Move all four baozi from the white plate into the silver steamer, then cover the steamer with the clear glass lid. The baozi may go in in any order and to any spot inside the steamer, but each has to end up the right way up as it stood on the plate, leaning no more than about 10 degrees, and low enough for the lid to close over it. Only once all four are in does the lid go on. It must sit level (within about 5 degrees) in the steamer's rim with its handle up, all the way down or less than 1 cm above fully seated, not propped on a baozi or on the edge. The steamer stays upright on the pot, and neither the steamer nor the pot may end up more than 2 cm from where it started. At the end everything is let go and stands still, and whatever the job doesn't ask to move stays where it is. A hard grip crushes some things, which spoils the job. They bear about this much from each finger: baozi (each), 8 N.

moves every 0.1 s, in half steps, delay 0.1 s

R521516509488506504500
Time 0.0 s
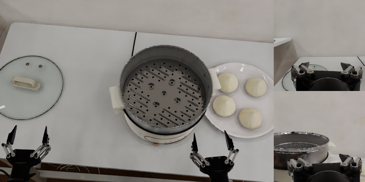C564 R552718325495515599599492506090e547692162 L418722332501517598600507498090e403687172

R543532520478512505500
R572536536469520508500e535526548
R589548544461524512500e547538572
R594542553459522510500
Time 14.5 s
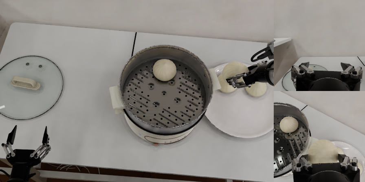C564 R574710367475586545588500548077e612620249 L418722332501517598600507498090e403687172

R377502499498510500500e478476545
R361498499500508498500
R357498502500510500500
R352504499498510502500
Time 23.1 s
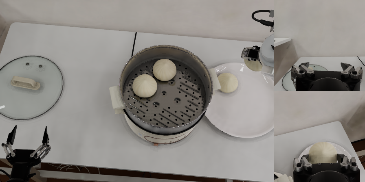C564 R596711381518586548593501464072e606624262 L418722332501517598600507498090e403687172

hold
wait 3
R469498494
R438496487
R390494479500494500500
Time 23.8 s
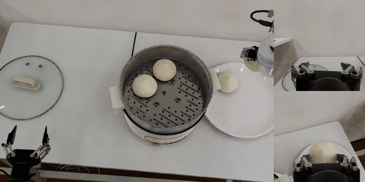C564 R593711380519586547593500462072e606624262 L418722332501517598600507498090e403687172

R365490475
R349492473
R349492473
R350498471500494502500e468522545
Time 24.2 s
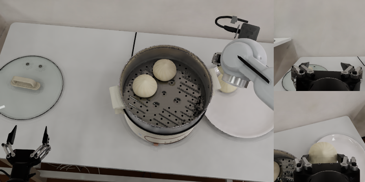C564 R569709375519586548593500463072e603624266 L418722332501517598600507498090e403687172

R350504471500494502500e463530550
R375546475
R400578480498494500500
R445596483
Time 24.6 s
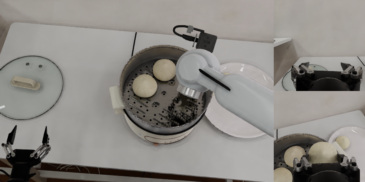C564 R544712371518585549593501464072e596629275 L418722332501517598600507498090e403687172

R470598488
R491586495
R497574494
R499550496
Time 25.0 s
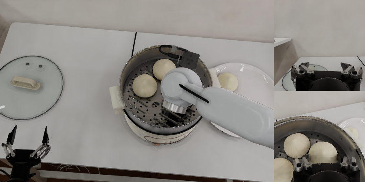C564 R539729369518586549594500465072e592636279 L418722332501517598600507498090e403687172

R500534498e497528496
R498518500500500500518e499522496
R499514496498500502518
R500508498498500500513
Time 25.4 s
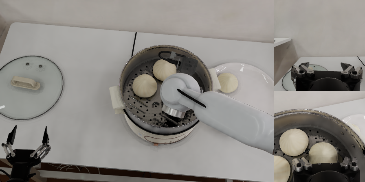C564 R539735369518586548594500465082e591640279 L418722332501517598600507498090e403687172

R500504500
R498504498
R496504499
R498504498
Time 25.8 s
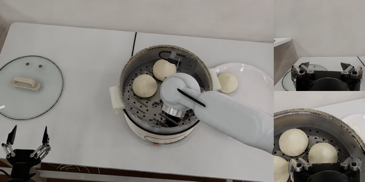C564 R539735369518586548594500465089e591640279 L418722332501517598600507498090e403687172

hold
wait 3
R500474500
R500446500
R505402507502490502500
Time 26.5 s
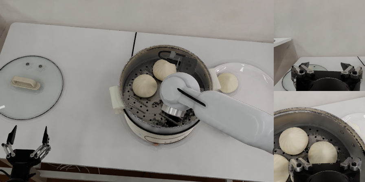C564 R539733368518587547594500465089e591639278 L418722332501517598600507498090e403687172

R511378509502482502500
R555388520502482500500
R589412530502480500500e552468440
R628450535502484500500e553486432
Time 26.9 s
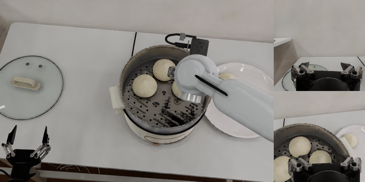C564 R543714370510587548598500480089e598631273 L418722332501517598600507498090e403687172

R647476538502488500500
R654506535500486500500
R650520535500484500500
R637558527498484498500
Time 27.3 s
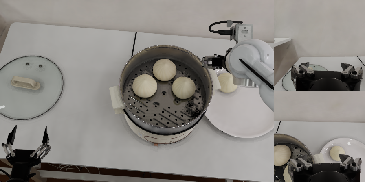C564 R567711378501587549600501495089e606629262 L418722332501517598600507498090e403687172

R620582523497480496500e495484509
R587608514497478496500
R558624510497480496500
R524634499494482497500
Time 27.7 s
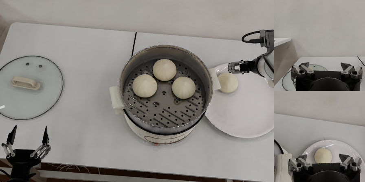C564 R587728383494587549599501511089e605629263 L418722332501517598600507498090e403687172

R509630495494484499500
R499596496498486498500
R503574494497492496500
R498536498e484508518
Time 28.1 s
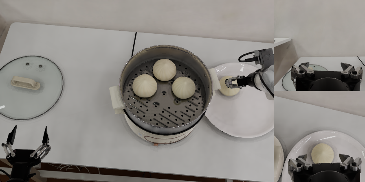C564 R589749382489588546598501522089e600636269 L418722332501517598600507498090e403687172

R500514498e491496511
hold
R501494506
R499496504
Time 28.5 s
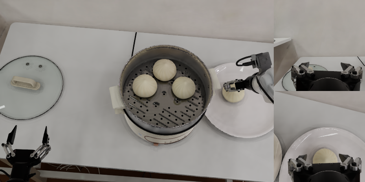C564 R589753382489589545597500523089e598637271 L418722332501517598600507498090e403687172

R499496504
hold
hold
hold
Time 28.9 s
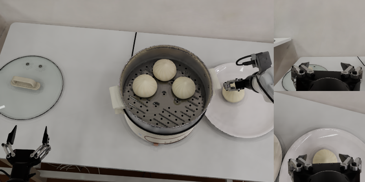C564 R589752382489588545597500523089e599637271 L418722332501517598600507498090e403687172

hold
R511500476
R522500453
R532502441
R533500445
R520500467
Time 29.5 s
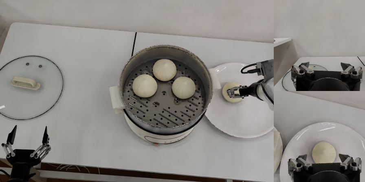C564 R592752374489588545597500523089e603635266 L418722332501517598600507498090e403687172

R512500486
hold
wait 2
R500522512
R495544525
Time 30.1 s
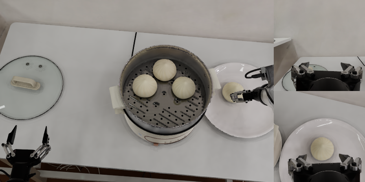C564 R594753372489588546597500523089e604635263 L418722332501517598600507498090e403687172

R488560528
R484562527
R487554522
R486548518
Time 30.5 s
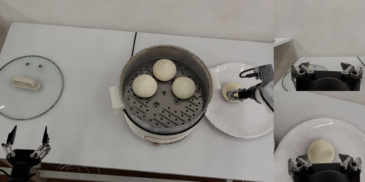C564 R594762378490588546597500523089e598642270 L418722332501517598600507498090e403687172

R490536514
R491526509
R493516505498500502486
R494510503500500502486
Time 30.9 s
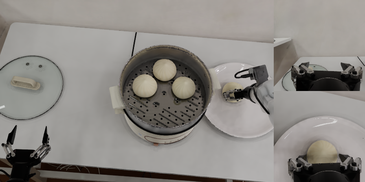C564 R592768380490588546597500523087e594646274 L418722332501517598600507498090e403687172

R496506501500500500490
R497506496
R497482496
R497460496
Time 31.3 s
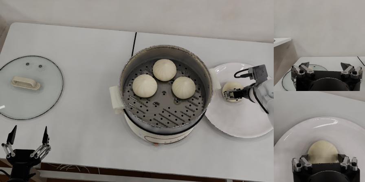C564 R592768381489588546597500523077e594646274 L418722332501517598600507498090e403687172

R500414500
R504382501500504500500
R505360505502506502500
R501352506504508501500
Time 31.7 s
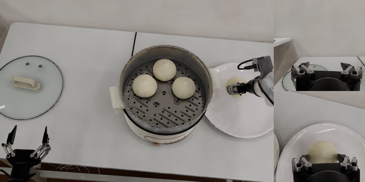C564 R591752379490589544598500522077e600636270 L418722332501517598600507498090e403687172

R486356500504510501500
R469358494504508501500
R441374484502506502500
R420388479502508502500e511436474
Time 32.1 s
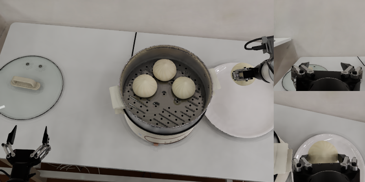C564 R588726378494589545599499515077e606624262 L418722332501517598600507498090e403687172

R418420477
R431440481502502502500
R466472489
R486490498e496482501
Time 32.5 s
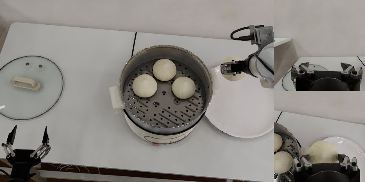C564 R574711374495589546599500511077e607616258 L418722332501517598600507498090e403687172

Re496484503
hold
R498496502
hold
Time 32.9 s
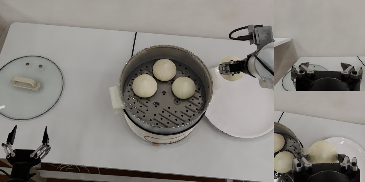C564 R574711373495588546599500511077e607614258 L418722332501517598600507498090e403687172

hold
hold
R473500492
R447500481500504500500
R407498469500506500500 Le461492512
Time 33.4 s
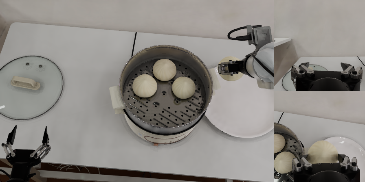C564 R571711372495588546600501509077e606614259 L418722332501517598600507498090e402687172

R384498462500508500500e478476529 Le452490515
R369500458500506500500e471476540 L495510521490504501500
R371502456500504498500 L479520539480504501500
R373516455500504500500 L457516569474506504500
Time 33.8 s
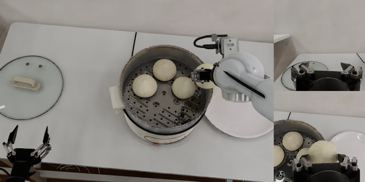C564 R550711365499588547600501500077e602611265 L417725334502524597600506496090e396688176

R375532455498506500500 L449522584468508504500
R395554456 L445520595466508505500
R408566460e463550552 L443524595466508505500
R441574468e475558536 L441524595467508507500
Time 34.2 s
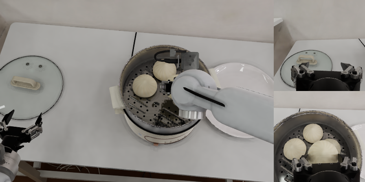C564 R529717358501588548600501495077e595614275 L409732349508548588599504488090e385693195

R456576472 L439526595465506507500e408482652
R479568481 L437526596465506507500e357408674
R490558489 L434532592465510511500
R497542494 L427538585463508513500
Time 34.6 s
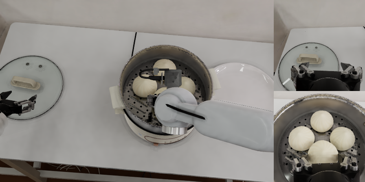C564 R522730354501588547600501497077e591622280 L401738368515568572598500480090e366686226

R499528494 L426538579463506511500e433348673
R499516496500500500513 L426528563472504514500e467372636
R500510498500500500513e500516500 L426524549478500513500e488400605
R500506500500500500510e500514500 L437512525490496512500
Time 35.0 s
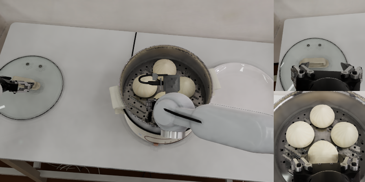C564 R521735354501588547600501497083e590625281 L396745382518583553596497473090e354663256

R502504498 L449502507497494508500
R504502497 L461504493497496506500
L465502495499496504500
L465500497501494506500
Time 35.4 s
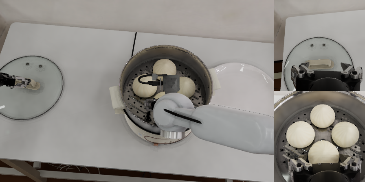C564 R521735354501588547600501496089e590626281 L393746385517585551596498472090e354658263

L465502495499494506500
L479502495
L488500498
L490500499
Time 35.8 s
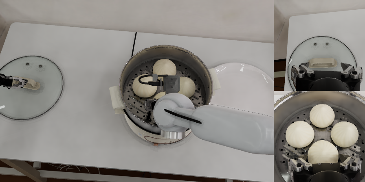C564 R522735354501588547600501496089e590626281 L389746384514585551597500474090e353657262

L494500501
hold
hold
hold
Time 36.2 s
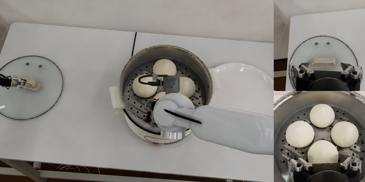C564 R522735354501588547600501496089e591626280 L388746384513585551597500475090e354657262

hold
R504472499 L501522508500498500500
R508446497 L502542516500496500500
R531408494508510499500 L509556519
R557390486512518498500 L507556521e521514533
R585400472514520498500e567482418 L505546522e519504534
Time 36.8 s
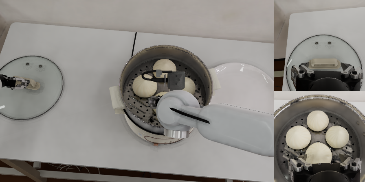C564 R526724351504588548600499492089e595622275 L389754388512585551597500476090e357661265

R606416465516524498500e575498399 L503536520
R623454452514524500500 L504526516
R630476447514522498500 L503520510
R638492444512524498500 L503510506502498500460
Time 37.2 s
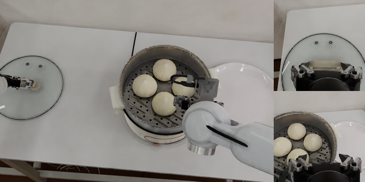C564 R547710344513582556598499478089e608620256 L389761391512585551597500477090e360662271

R637498442512524498500 L503506504500498500460e500484514
R630500447510524499500e537530363 L504506501500500500460e498480516
R620502447508522499500e524528369 L504506497498502500460
R593506457506516501500 L501506496498502500460
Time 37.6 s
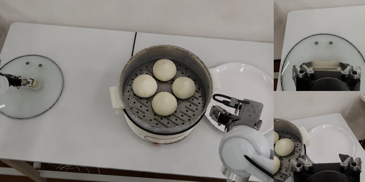C564 R572708334523576560594499465089e617623232 L390761392512585552597500478086e360661273

R570508466504512501500 L501506496
R536504481502508500500 L503486495
R513502490 L503468495e488470500
R500500498 L518426497e479454495
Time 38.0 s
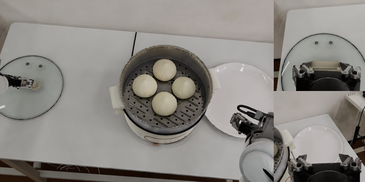C564 R583709329528575560591500458089e618625219 L390761391512586550597500477086e359659272

L529388508
L558366508506506499490
L577364503506510497490
L587362502508510497490
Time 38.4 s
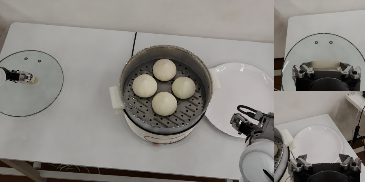C564 R583709329528575560591500458089e618625219 L396743388512587549597500476086e356650271

L583364498506508499490
L586376492504508499490
L592380493504510501490
L604392489504510501490
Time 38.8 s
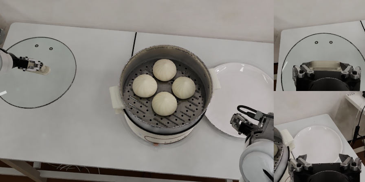C564 R583709329528575560591500458089e618625219 L412719386515586549596499472086e355633275

L616398490506510499490
L625416484504510499490
L631430484504510499490e541456551
L639446482504510499490
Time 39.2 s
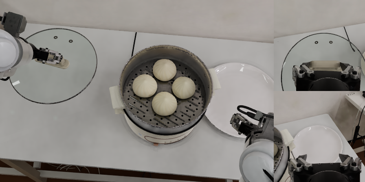C564 R583709329528575560591500458089e618625219 L434703382517586548595500467086e360622283

L639456481504508499490
L638472479504508499490
L643478480504508497490
L643482480504508497490
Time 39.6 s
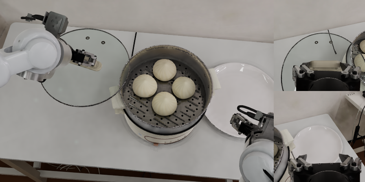C564 R583709329528575560591500458089e618625219 L461698377519586547593500463086e372617295

L643486480504508499490
L641486482504508499490
L643486482504508497490
L639486481502506498490
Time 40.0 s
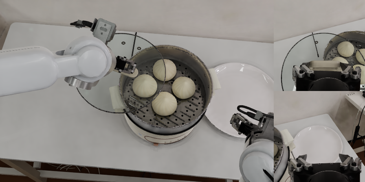C564 R583709329528575560591500458089e618625219 L489698371521586547591501458086e391615308

L635486481502506498490
L617484488504506497490
L600486490
L570486496
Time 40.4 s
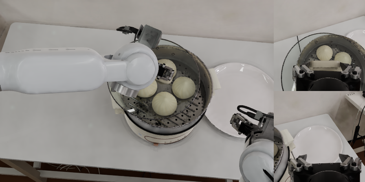C564 R583709329528575560591500458089e618625219 L514698366523586546589501454086e411616315

L554486498502502498490
L527486504e515510504
L513488504e502510502
L507488505
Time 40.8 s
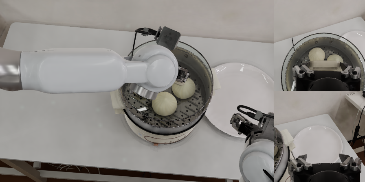C564 R583709329528575560591500458089e618625219 L522698365523586546588501453086e419617317

L505486505
L505486505
L505490505
L503494504
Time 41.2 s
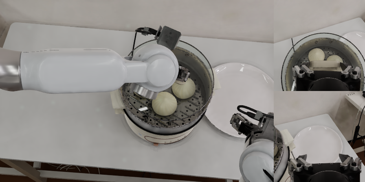C564 R583709329528575560591500458089e618625219 L522697365524585546589501453086e418617317

L502496502
hold
hold
hold
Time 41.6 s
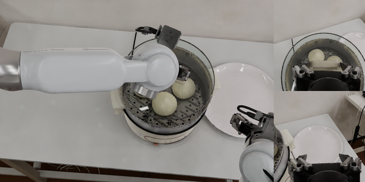C564 R583709329528575560591500458089e618625219 L523696366524585546589500454086e418617317

hold
L500514498
L497530496
L497542490
L495542491
L497534494
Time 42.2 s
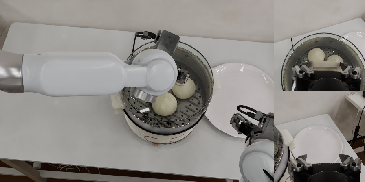C564 R583709329528575560591500458089e618625219 L522701366524585547589500454086e418619317

L499532496
L499528496
L499526496
L499520496
